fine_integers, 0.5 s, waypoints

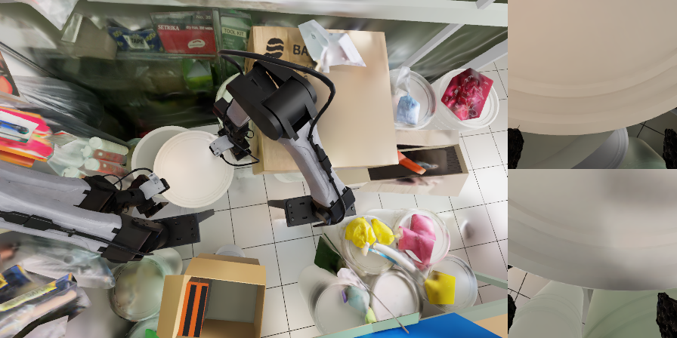R 267 0 -191, -15 18 -97, 90 44 -6, 93. L 127 300 -179, 10 -32 -94, -90 -44 6, 93. Camera 57 1 564, 15 -10 -98, -15 -99 7
26689,1,-19095,-15559,-24725,-1048,9283,12688,29965,-17945,24598,-15133,3762,9293

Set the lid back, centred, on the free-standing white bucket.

27525,1824,-21330,-15597,-24845,-1735,9318,14348,30863,-20864,25097,-15587,3899,9400
